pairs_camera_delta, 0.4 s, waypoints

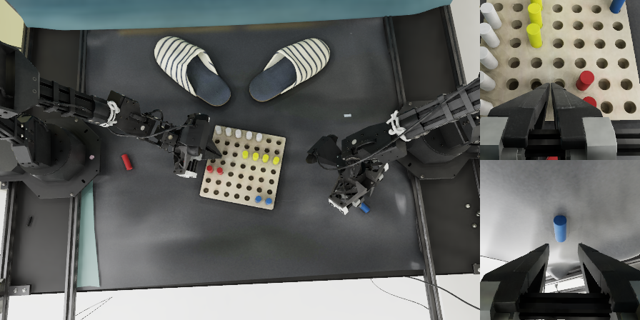R 296 92 831, 36 53 77, 71 -69 14, 28. L -57 -11 861, 73 29 62, -20 96 -22, 0. Camera 875, 0 -22 -98

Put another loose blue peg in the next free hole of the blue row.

R: position x=+1 y=+13 z=+31 rotation rx=-1.3 ry=+0.2 rz=-0.5 grip=+2 | L: position x=-1 y=-3 z=+2 rotation rx=+0.1 ry=-0.3 rz=-0.4
